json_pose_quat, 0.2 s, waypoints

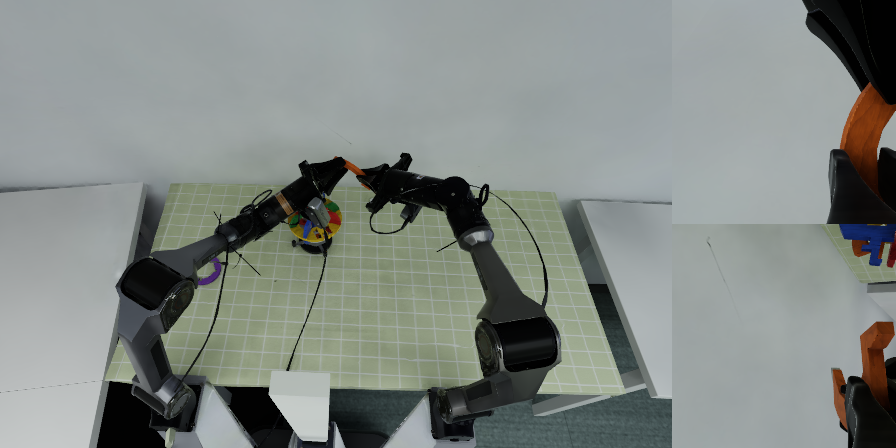R 412 -90 320, 57 69 -44, -82 53 -23, 8. L 428 -38 332, 55 -80 25, 13 -22 -97, 19. Camera -128 -32 944, 55 0 -83, 3 -100 2
{"right": {"position": [0.412, -0.090, 0.320], "rotation": [0.505, -0.456, 0.715, 0.163], "gripper": 0.008}, "left": {"position": [0.428, -0.038, 0.332], "rotation": [0.228, -0.185, 0.583, -0.757], "gripper": 0.019}}

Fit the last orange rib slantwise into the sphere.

{"right": {"rotation": [0.505, -0.456, 0.714, 0.163], "gripper": 0.000}, "left": {"position": [0.428, -0.038, 0.331], "rotation": [0.229, -0.185, 0.583, -0.757], "gripper": 0.030}}
